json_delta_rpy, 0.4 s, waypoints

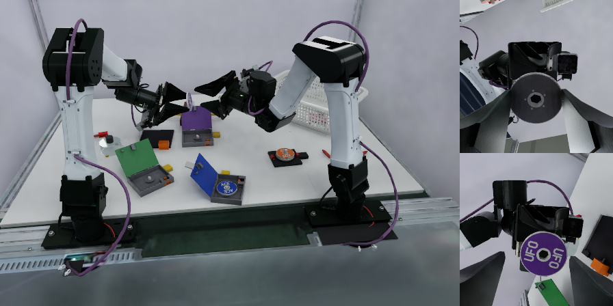R 362 29 181, 68 73 8, 34 -21 -92, 68. L 368 82 153, 7 -90 -43, 93 -10 35, 55. Camera -575 52 607, 82 -9 -56, -11 -99 0

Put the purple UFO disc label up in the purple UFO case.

{"right": {"position": {"x": -1.0, "y": 0.4, "z": -0.2}, "rotation": {"roll": 0.1, "pitch": 0.2, "yaw": 0.4}, "grip": 0.75}, "left": {"position": {"x": 0.8, "y": -1.0, "z": 7.2}, "rotation": {"roll": -0.5, "pitch": -1.1, "yaw": -0.3}, "grip": 0.15}}
